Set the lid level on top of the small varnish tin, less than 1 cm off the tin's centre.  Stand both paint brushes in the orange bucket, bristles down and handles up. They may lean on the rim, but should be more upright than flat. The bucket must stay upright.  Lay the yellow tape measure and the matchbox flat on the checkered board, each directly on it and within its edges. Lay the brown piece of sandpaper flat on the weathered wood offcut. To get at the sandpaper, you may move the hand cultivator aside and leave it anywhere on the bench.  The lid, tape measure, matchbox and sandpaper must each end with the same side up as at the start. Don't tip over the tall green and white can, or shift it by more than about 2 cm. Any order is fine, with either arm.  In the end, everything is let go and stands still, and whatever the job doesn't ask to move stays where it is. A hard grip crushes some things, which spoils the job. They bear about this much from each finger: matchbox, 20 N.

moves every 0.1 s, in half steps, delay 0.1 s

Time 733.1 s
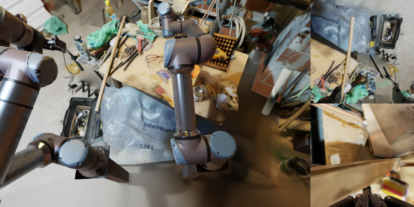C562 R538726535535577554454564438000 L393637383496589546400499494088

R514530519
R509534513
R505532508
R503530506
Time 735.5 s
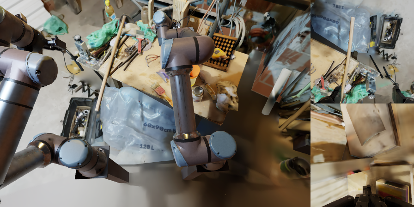C562 R530731524535577554454564438000 L393637383496589546400499494088

R486470483477512514500
R482474478468516520500
R481476476466518522500
R484482478468518520500
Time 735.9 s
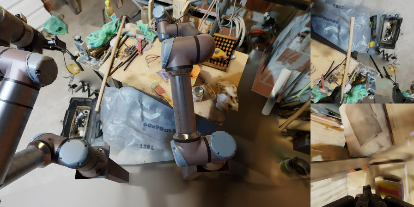C562 R529729522532583545448555435000 L393637383496589546400499494088

R484484478470516519500
R486486479472516517500
R486490481474514517500
R488496483475512515500
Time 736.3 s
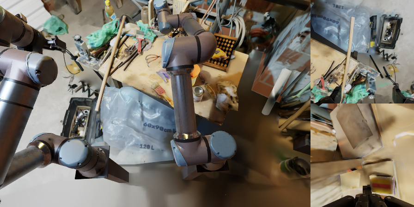C562 R527727519528591530439541432000 L393637383496589546400499494088

R488498485477512512500
R490498485479510512500
R491498487481510512500
R491498489483510510500
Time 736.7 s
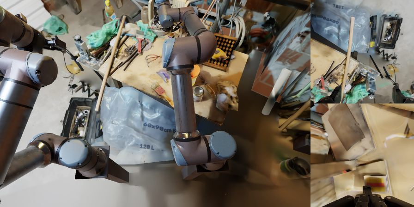C562 R526726517524595521434532432000 L393637383496589546400499494088

R493498489485508510500
R493500491485508508500
R493500493489506507500
R495500492489506507500
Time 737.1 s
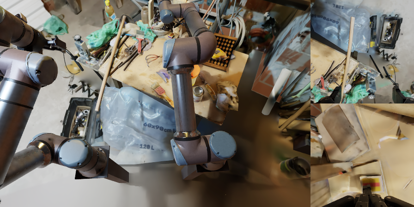C562 R525726516521597514431525432000 L393637383496589546400499494088

R495500492489506507500
R495500492489506507500
R493500495489506507500
R493500495489506507500
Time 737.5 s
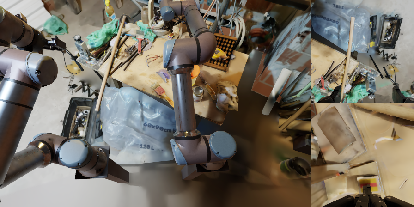C562 R524726515519598509429520433000 L393637383496589546400499494088

R493500495490506505500
R493500493490506505500
R495500492490506505500
R495500492489506507500
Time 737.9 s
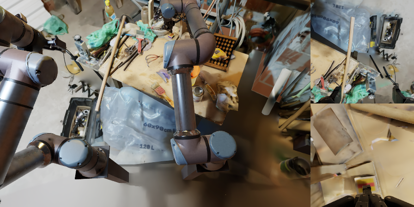C562 R524726514517598505427516434000 L393637383496589546400499494088

R495500494492504505500
R498500496494502505500
hold
hold
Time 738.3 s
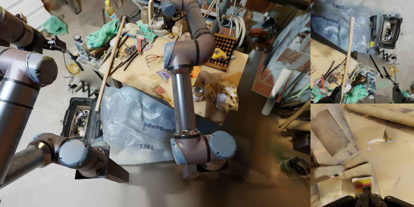C562 R523726514515599502426512434000 L393637383496589546400499494088

R498500500500500500540
R498500500500500500540
R500500502500500500540
R500500500500500500540
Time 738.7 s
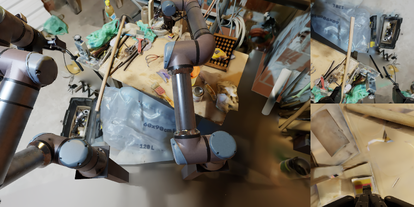C562 R523726514515599501426512434011 L393637383496589546400499494088

R500500500500500500540
R500500500500500500531
R500500500500500500517
R500500500500500500516
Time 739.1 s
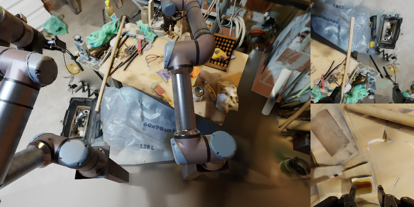C562 R523726514515599501426512434048 L393637383496589546400499494088

R500500500500500500509
hold
hold
hold
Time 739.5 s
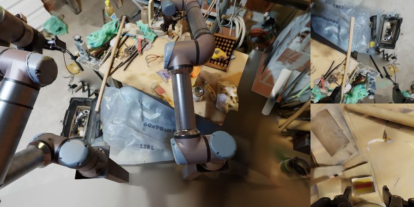C562 R523726514515599501426512434057 L393637383496589546400499494088

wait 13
R500508504502490504500
R503514508503478508500
R505516508503474510500
R507512509505472512500
R507512507505474512500
R507514507505476512500
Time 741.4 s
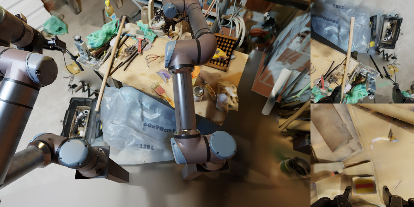C562 R524729515510599504433510427057 L393637383496589546400499494088

R507512505505480510500
R506512503503484506500
R506512501502488504500
R504510502502492504500
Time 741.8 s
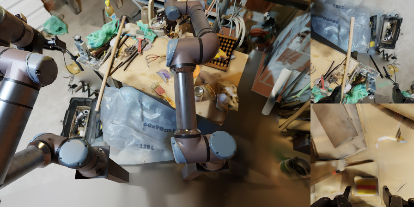C562 R524731515506600506439509421057 L393637383496589546400499494088

R504508500
R504506500
R504506500
R504504500
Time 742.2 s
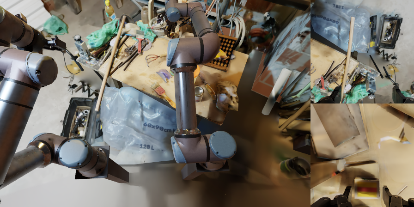C562 R525732515505600507440508420057 L393637383496589546400499494088

R504504498
R504504498
hold
R502502500
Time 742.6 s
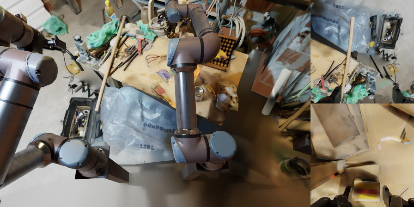C562 R525734515505600507440508420057 L393637383496589546400499494088

R502502500
R502502500
R504502500
R504504498
